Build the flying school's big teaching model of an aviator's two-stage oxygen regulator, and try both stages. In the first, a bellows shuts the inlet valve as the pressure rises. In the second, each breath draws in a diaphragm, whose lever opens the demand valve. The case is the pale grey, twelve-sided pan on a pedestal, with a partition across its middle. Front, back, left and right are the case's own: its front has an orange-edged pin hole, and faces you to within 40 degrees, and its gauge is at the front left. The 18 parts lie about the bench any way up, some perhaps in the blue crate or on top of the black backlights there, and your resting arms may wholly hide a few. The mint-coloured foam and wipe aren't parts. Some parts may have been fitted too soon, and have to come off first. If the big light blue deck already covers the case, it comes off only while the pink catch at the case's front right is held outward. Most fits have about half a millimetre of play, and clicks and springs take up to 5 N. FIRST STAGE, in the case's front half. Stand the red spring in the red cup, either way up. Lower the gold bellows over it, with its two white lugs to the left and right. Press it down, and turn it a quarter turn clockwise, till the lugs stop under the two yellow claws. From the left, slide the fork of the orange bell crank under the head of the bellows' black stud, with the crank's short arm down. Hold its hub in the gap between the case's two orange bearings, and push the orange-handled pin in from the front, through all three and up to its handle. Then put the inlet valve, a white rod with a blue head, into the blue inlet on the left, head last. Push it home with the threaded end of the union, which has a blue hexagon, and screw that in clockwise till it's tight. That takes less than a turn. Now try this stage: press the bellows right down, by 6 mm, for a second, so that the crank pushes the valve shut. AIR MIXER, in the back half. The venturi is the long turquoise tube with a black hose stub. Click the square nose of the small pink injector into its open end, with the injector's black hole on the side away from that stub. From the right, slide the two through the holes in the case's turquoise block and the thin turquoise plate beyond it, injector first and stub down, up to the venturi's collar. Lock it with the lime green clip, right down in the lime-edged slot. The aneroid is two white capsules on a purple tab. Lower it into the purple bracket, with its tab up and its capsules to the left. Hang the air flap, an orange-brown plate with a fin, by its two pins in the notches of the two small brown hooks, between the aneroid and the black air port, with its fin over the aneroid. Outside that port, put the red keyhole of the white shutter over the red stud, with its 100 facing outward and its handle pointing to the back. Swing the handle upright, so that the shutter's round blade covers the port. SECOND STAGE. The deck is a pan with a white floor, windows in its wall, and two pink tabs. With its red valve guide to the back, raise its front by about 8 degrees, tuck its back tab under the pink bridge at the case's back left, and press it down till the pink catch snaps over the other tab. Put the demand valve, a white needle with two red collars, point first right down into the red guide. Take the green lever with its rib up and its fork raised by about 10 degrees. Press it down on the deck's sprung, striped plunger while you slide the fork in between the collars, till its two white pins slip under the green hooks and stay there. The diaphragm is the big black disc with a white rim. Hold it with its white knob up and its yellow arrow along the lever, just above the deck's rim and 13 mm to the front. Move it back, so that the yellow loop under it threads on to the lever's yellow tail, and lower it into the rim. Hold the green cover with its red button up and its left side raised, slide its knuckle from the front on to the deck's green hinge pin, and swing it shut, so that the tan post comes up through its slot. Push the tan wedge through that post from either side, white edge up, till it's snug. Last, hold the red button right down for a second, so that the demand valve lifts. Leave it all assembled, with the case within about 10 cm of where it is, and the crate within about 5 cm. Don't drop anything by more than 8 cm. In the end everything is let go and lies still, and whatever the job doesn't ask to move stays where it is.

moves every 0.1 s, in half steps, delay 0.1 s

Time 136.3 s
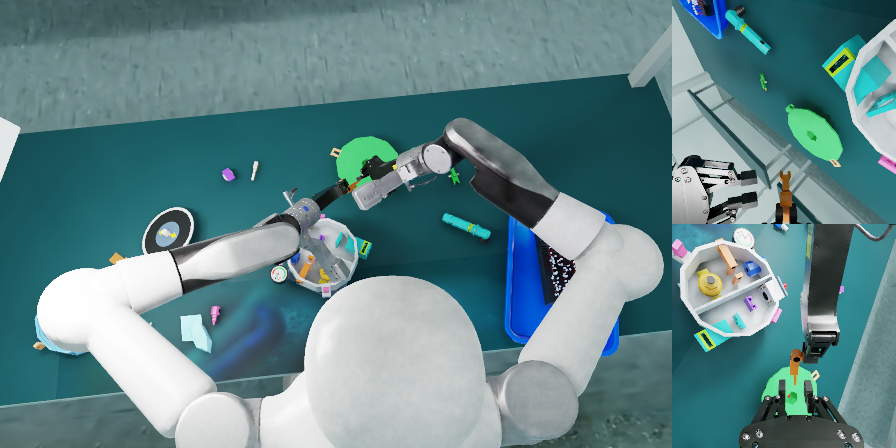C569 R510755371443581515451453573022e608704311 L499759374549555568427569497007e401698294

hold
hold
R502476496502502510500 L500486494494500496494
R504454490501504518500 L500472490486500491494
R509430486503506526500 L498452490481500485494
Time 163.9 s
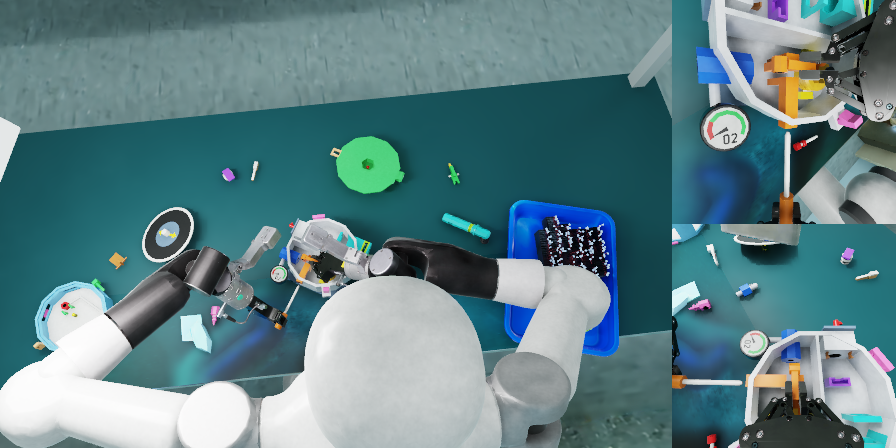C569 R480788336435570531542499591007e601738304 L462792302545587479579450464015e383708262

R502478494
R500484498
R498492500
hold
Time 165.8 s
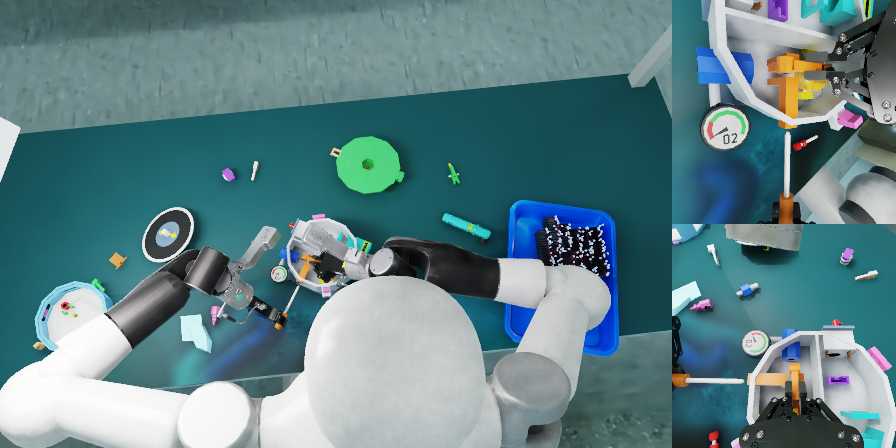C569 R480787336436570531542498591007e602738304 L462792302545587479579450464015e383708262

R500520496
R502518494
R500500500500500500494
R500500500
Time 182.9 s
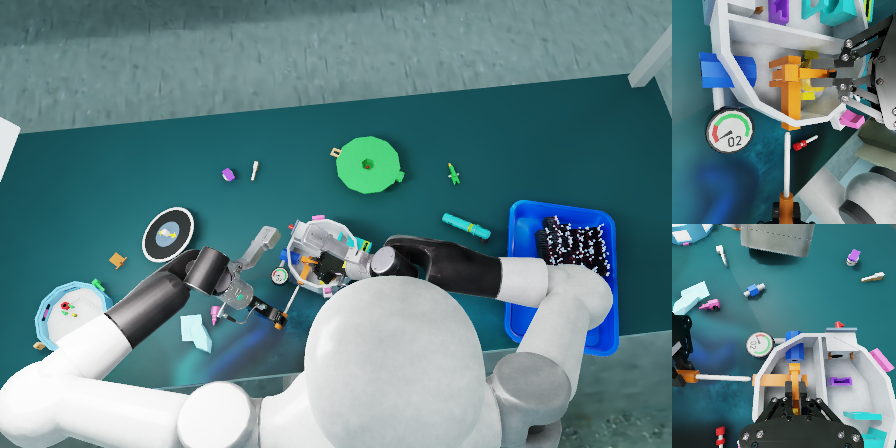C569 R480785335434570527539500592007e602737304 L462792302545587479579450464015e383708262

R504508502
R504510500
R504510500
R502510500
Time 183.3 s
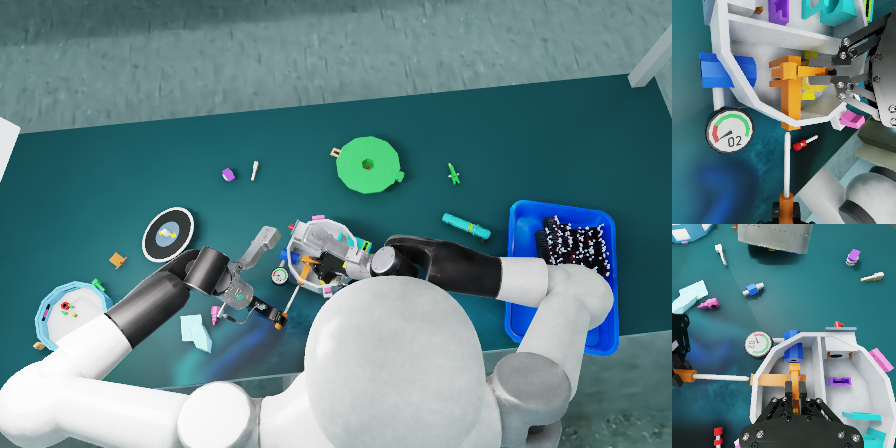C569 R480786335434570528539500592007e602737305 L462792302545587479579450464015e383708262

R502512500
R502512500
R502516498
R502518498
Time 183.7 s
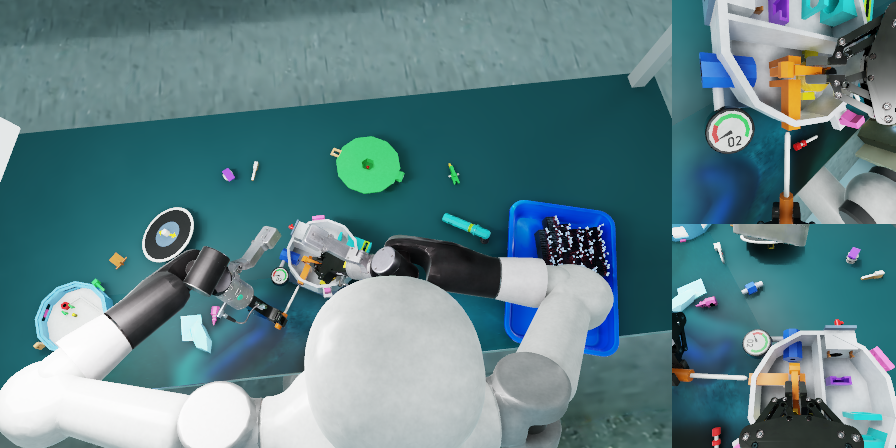C569 R481787335435570528539500592007e602737304 L462792302545587479579450464015e383708262

R502516498
R502508498
R500506498
R500506498
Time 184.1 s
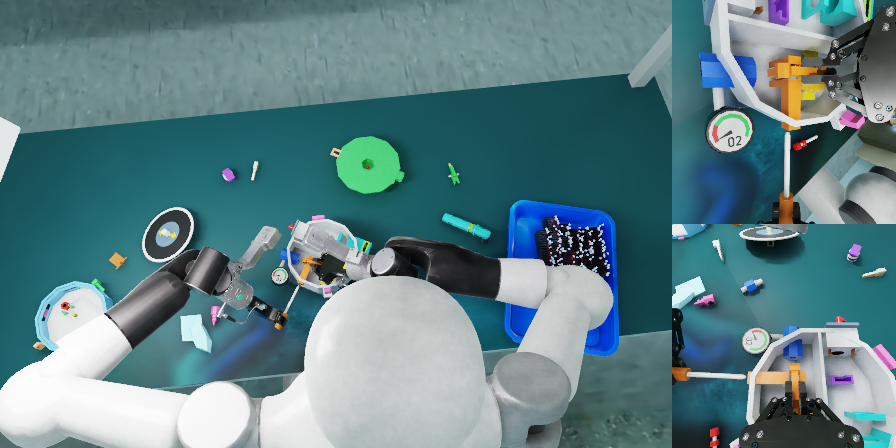C569 R481789335435570528539500592007e602738304 L462792302545587479579450464015e383708262

R500504498
R502504500
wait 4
R506502498
R510502496
R512502495
R512502495
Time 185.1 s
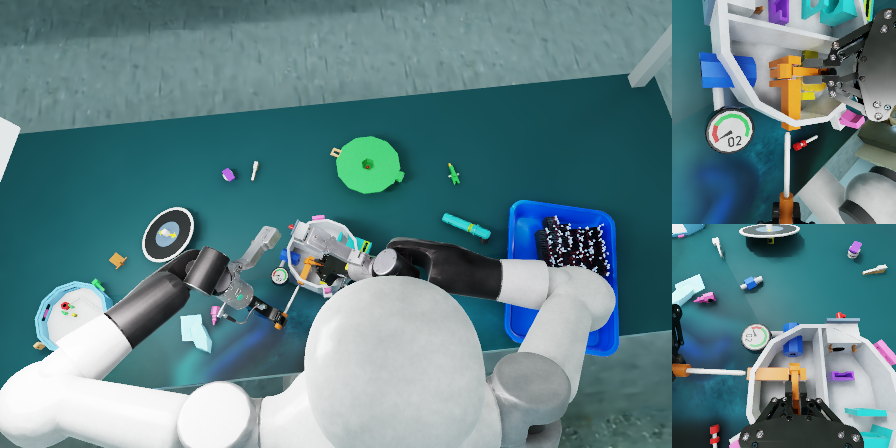C569 R482790335435571528539500592007e603737303 L462792302545587479579450464015e383708262

R508500496
R504500498
hold
hold
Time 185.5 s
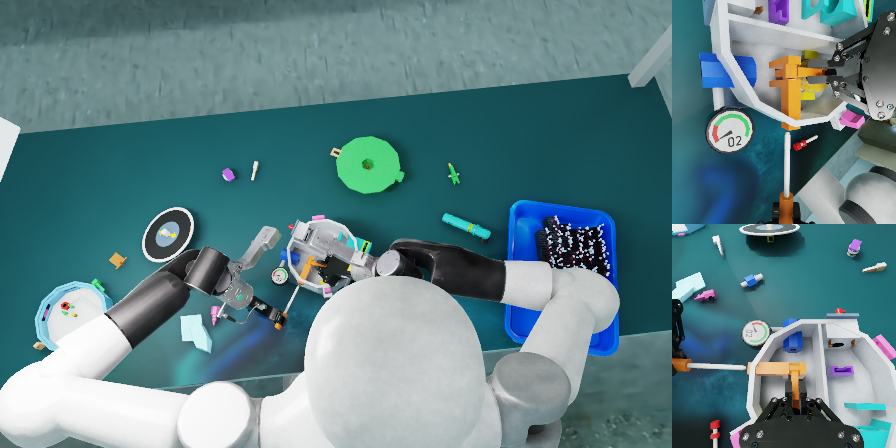C569 R483790334435570528539500592007e605737303 L462792302545587479579450464015e383708262

L506500500502496500490
L512498499504492498490
L508498500
L504502504
L504502508
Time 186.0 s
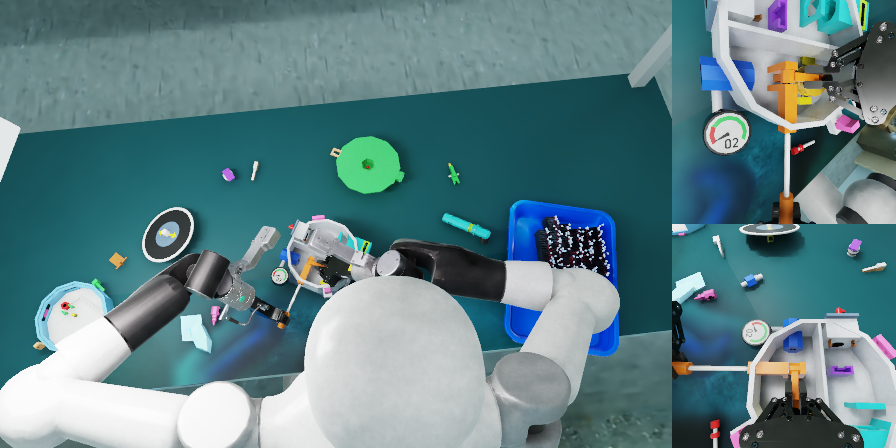C569 R483790334435570528539500592007e605737303 L464791303547587483580450466015e383708261

L506500510
L505500512
L505500512e505490520
L504500510e503486518
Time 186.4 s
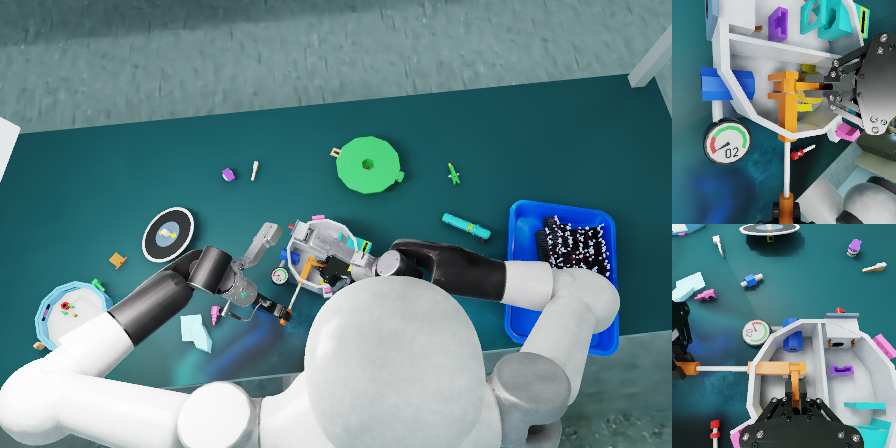C569 R483790334435570528539500592007e605737303 L465792305547587483580450466015e384708263

L504500510
L505500512
L506500510
L502500506
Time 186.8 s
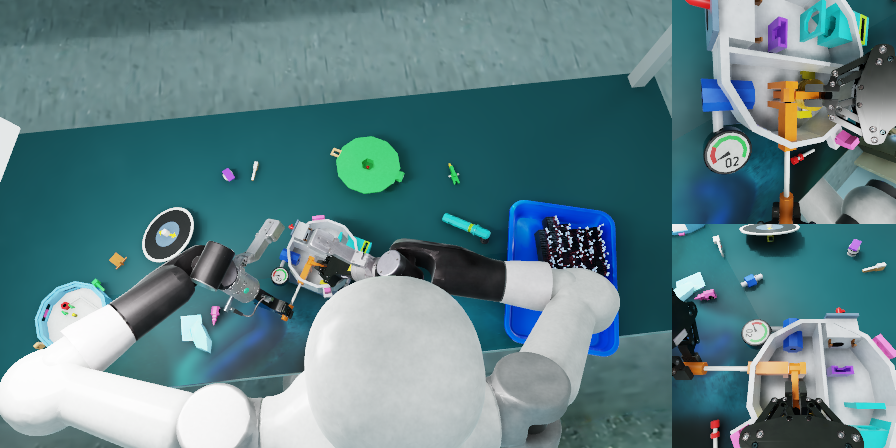C569 R483790334435570528539500592007e605737303 L466791307547587482580450466015e384707266

hold
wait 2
L504500504
L506500510
L504500510
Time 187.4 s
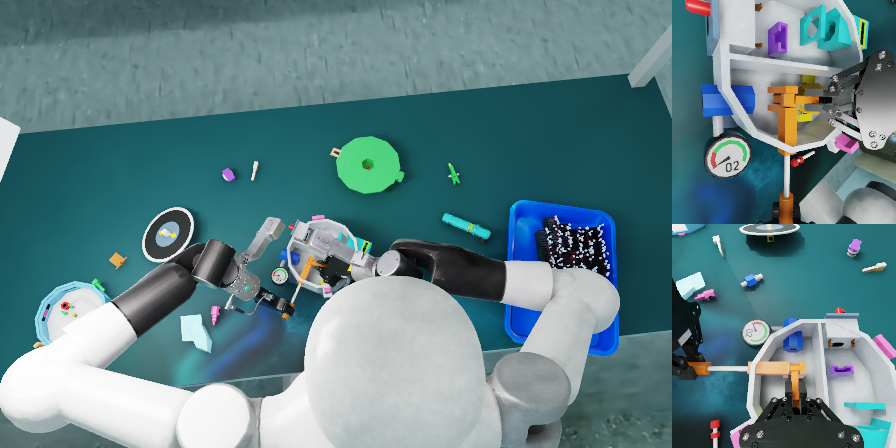C569 R483790334435570528539500592007e605737303 L466792308547587483580450466015e385707267

L504500510
L505500512
L506500510e505486518
L503500512e505484516
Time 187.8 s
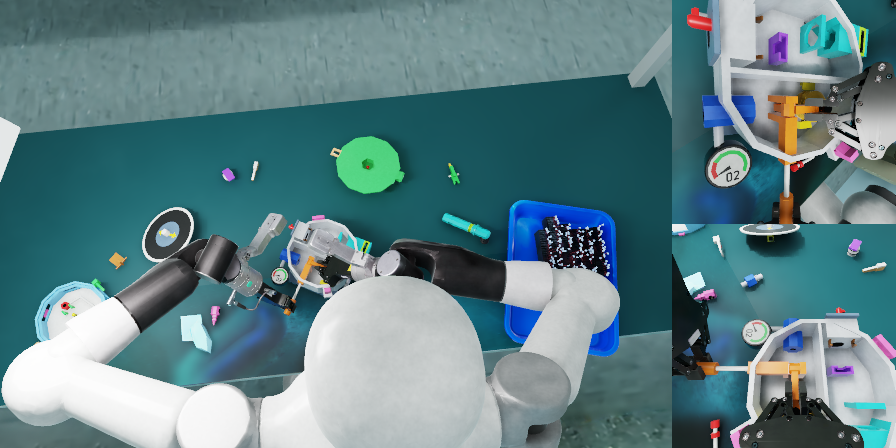C569 R483790334435570528539500592007e605737303 L467792310547587483580450466015e386707270

L503498514502498500490
L503498512
L503500512500500502490
L505500516
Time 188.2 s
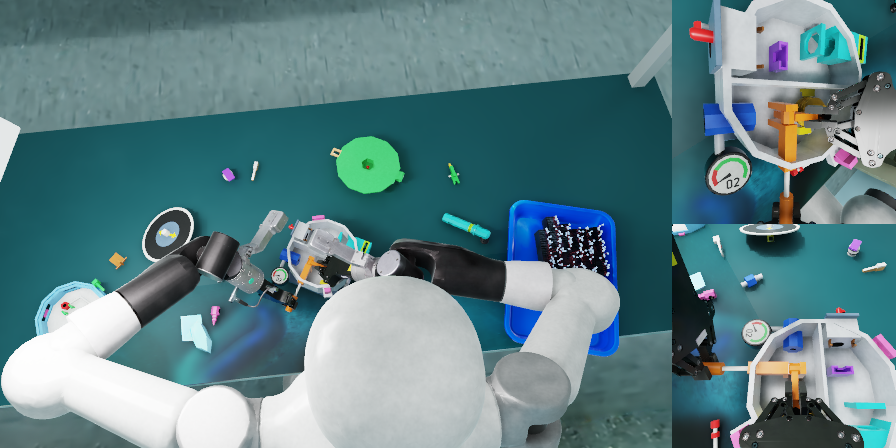C569 R483790334435570528539500592007e605737303 L468791312547587483580450467015e386705272

L503500512498502502490
L504500510e509482522
L503500514e509478522
L501498512504500500490
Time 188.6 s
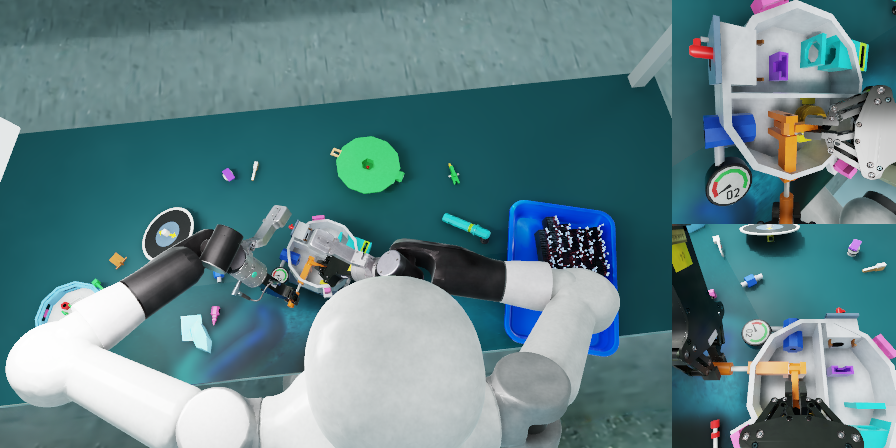C569 R483790334435570528539500592007e605737303 L469791315546587481580450467015e388704276

L501498512
L503498516500500498490
L505500516498502500490
L507502516e515482529
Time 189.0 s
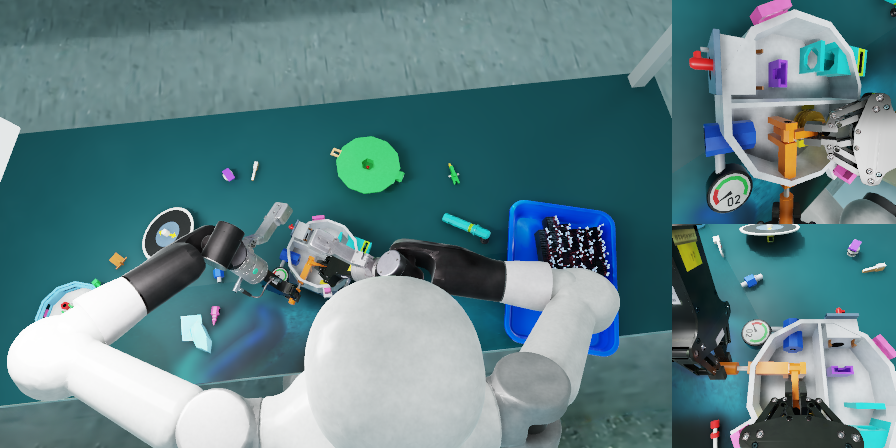C569 R483790334435570528539500592007e605737303 L470791316547586481580450466015e389703278

L505502514e515478527
L502500510
L501500512
L503500514
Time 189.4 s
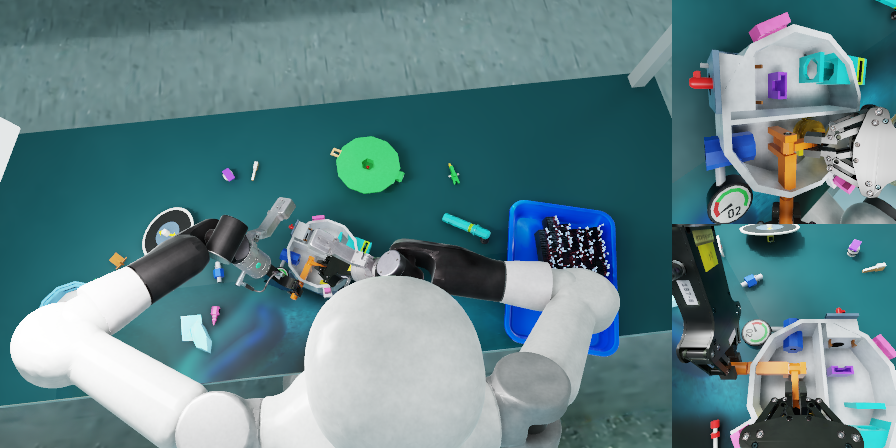C569 R483790334435570528539500592007e605737303 L471792319546587481580450466015e391700282

L503500512
L500500500500500500490
hold
hold
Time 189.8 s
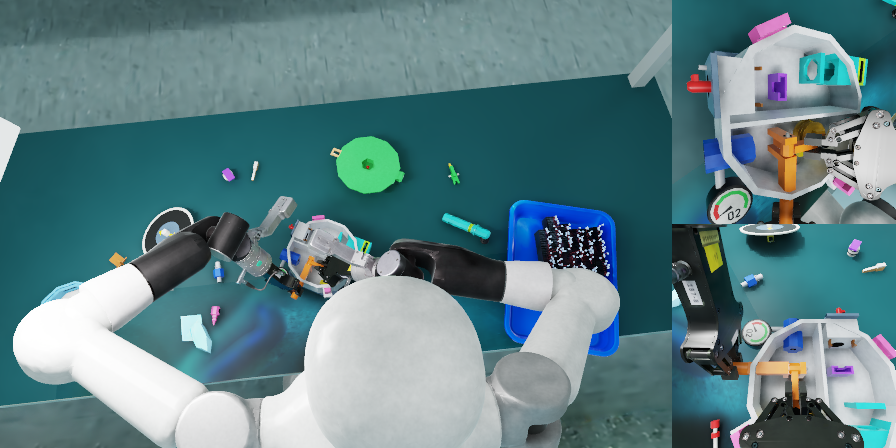C569 R483790334435570528539500592007e605737303 L471792319546587479580450466015e392700283

hold
hold
R500500500500500500514 L500500502500500500515
R500500500500500500509 L500500502500500500515
R500500500500500500506 L500500500500500500512
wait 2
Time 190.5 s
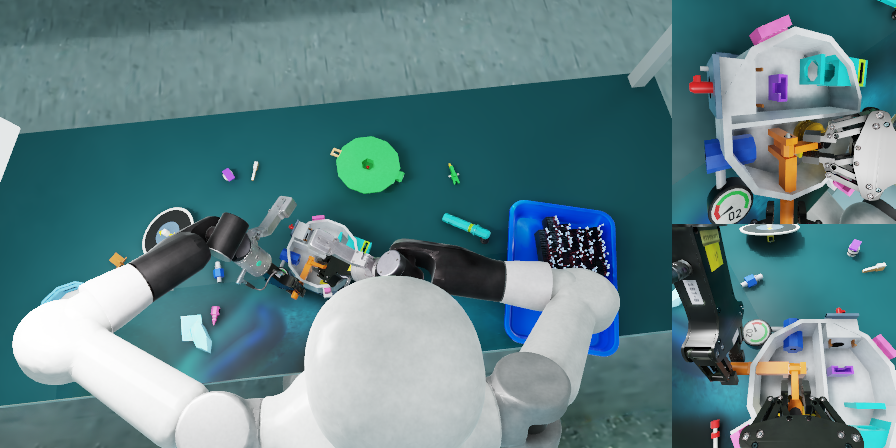C569 R483790334435570528539500592016e605737303 L471792320546587480580450466028e392700283

hold
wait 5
R514484495 L490482506
R527470487 L482464509
R530446499 L479442513502502500500
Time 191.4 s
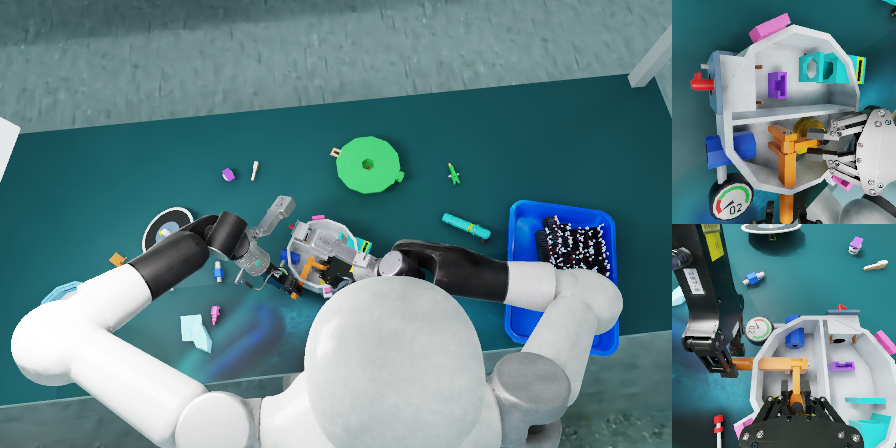C569 R485789332435571527539501592016e606736302 L470789319546586479579450466028e392699283

R530432507500498502500 L479428511502504500500
R532446538500494504500 L484450509506512498500e496468492
R535468562500490506500 L486476505508520498500e502474500
R539480576498492504500 L486488495506522498500
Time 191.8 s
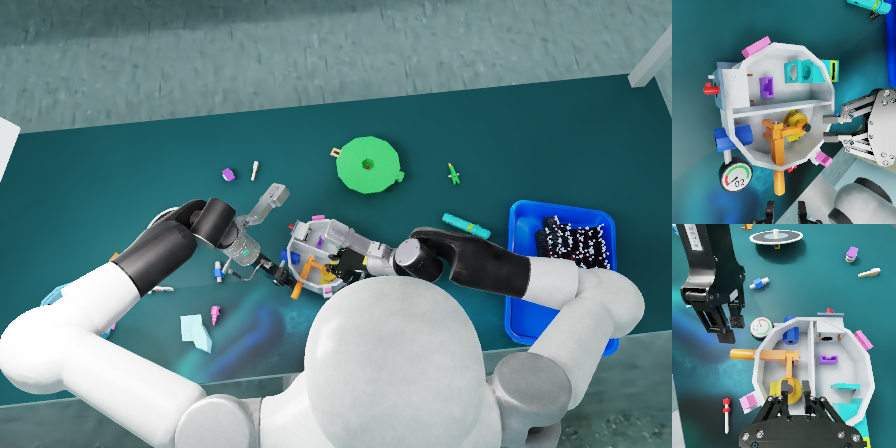C569 R491779335432570522534504594016e612730301 L466778321545587478576450459028e390694280

R528486553500496502500 L492492500504514498500
R526488551500494502500 L492494498504514500500e506480504
R529490555496488504500 L488492497506520500500e506476504
R537486576498490504500e500484508 L488490497506522498500
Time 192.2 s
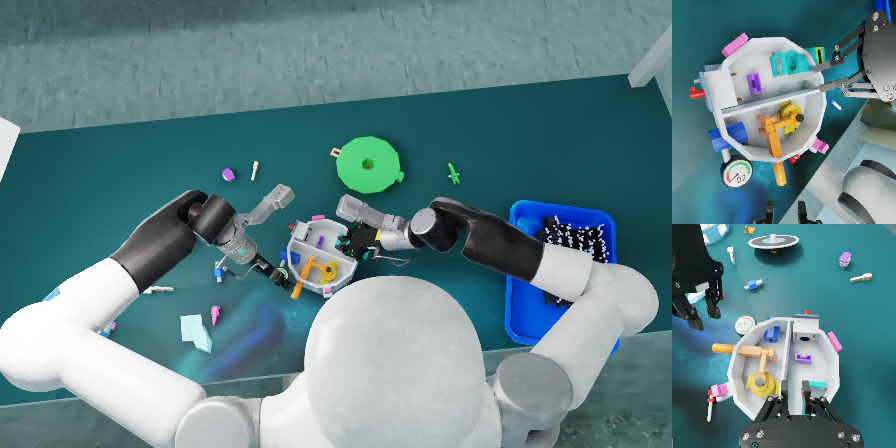C569 R497777345429569515527508596016e615724301 L464777320542587475569451447028e391691281

R526490553e498494506 L492494500504514498500
R522486551498496504500 L494494500504514498500
R525484555496488506500 L492494498506520498500e514462509
R533486572498490506500 L494492498508522498500e516458509
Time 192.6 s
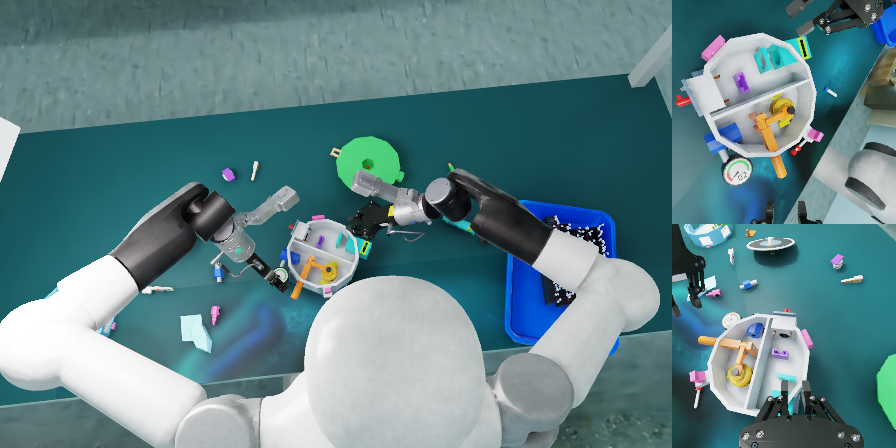C569 R503775356426567507520512597016e614721303 L463775319541587473560452436028e392688281

R520490549500494504500 L490494500506516502500
R520490547498492502500 L498494498504516500500
R525488555496488504500 L502494496506522498500
R531486570498490504500 L504494496506524498500
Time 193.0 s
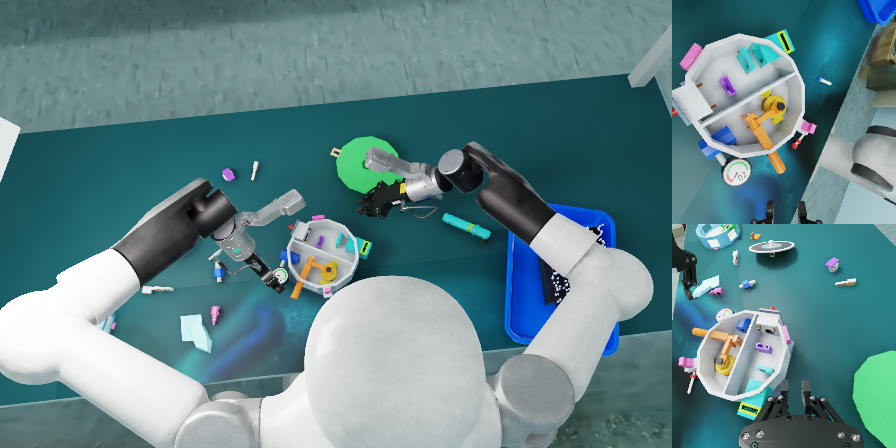C569 R509773366424565500513515598016e611719307 L462774319537588471550455426028e394682283

R518492543500494502500 L502498496502514498500
R514492541500494502500 L510496494506520498500
R522490545496490504500 L516496493510532498500
R514492537 L528494491510536496500
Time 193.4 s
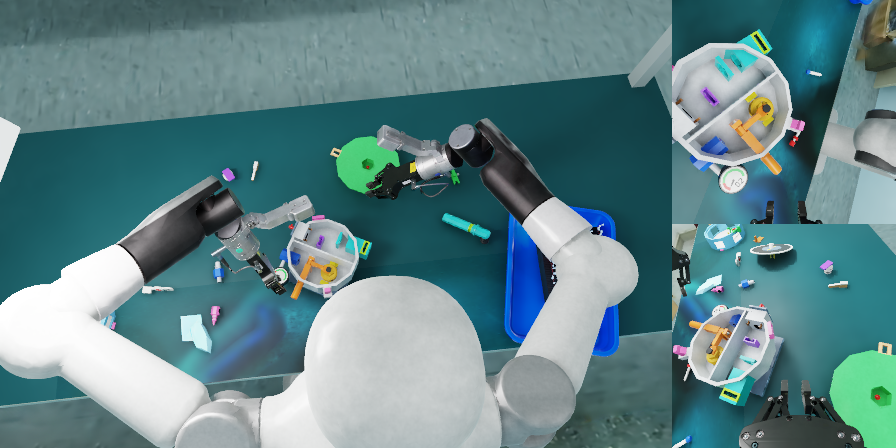C569 R515772376423563493506518598016e605717312 L463773318533589470536458417028e396680285

R499496516 L532496492508536496500e517500523
R496498500 L538496492510538498500e521504527
R498498500 L547498488510538496500
L553500488508538496500
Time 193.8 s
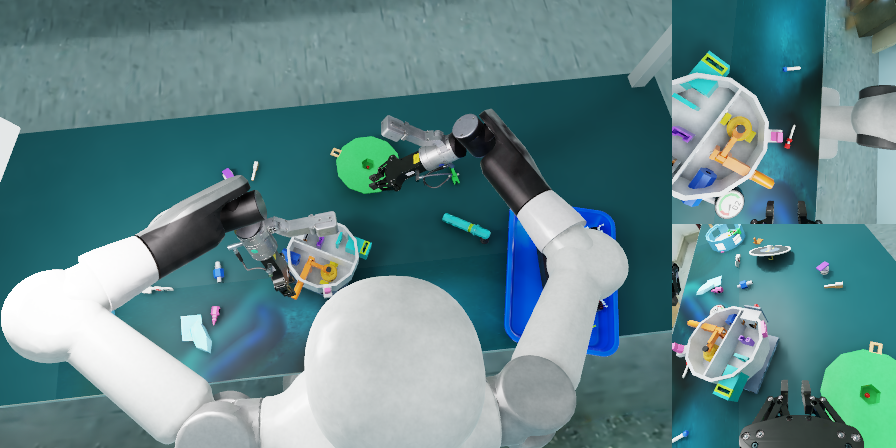C569 R516771379422562492505519598016e601717314 L470772317527591469512465407028e401679290

L556500491508538496500
L559502489510538496500
L559506489510538496500
L560510491510538496500
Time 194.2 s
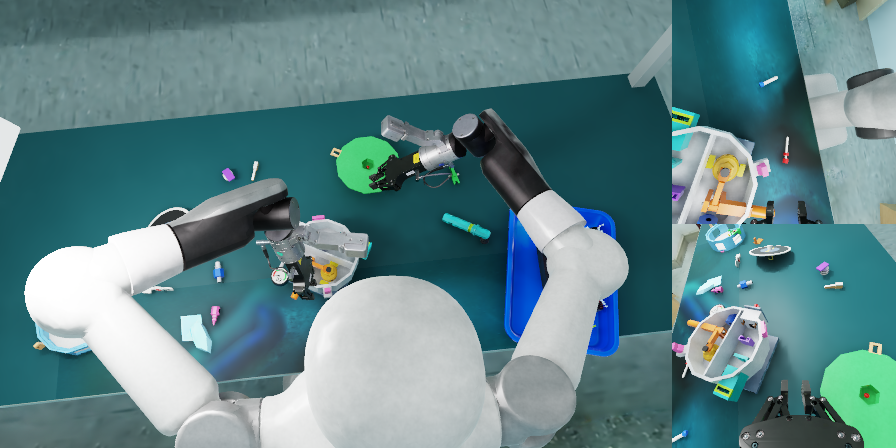C569 R516771379422563492505519598016e601717314 L480772315521593469488471405028e407677296

L562512493510538496500
Re500486504 L562516495510538496500
Re500484504 L560520495510536496500
L560524495510536496500
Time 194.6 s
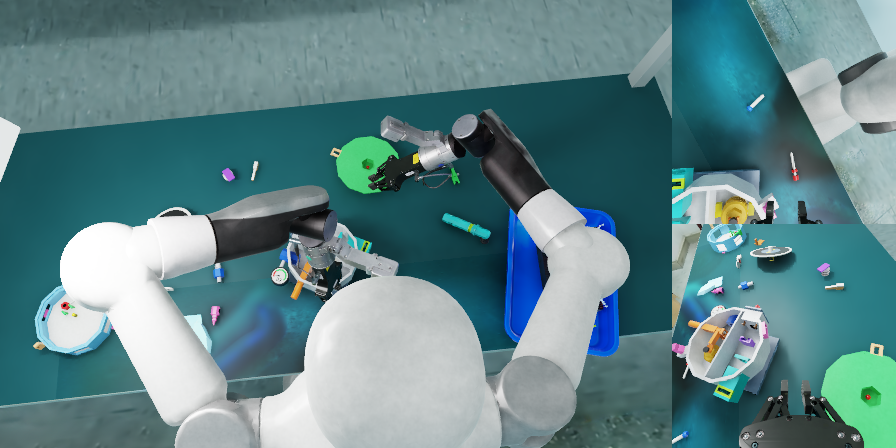C569 R515771379422562492505519598016e601716314 L494775314515595471458480411028e420677305

L562528495510538496500
L562534497510538498500
L562540497510536498500
L540526496506522498500
